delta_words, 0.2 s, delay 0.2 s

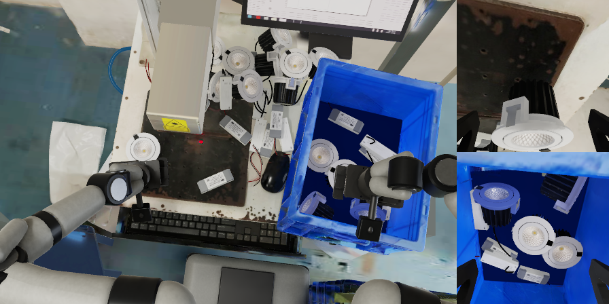R 279 1003 188, 1 100 0, -99 0 16, 89. L -215 1170 274, -4 93 36, -100 -1 -10, 89. Camera 1247, 0 96 27, 100 0 0

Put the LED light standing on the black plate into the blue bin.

L left 1 down 13 away 47 tipaway 1
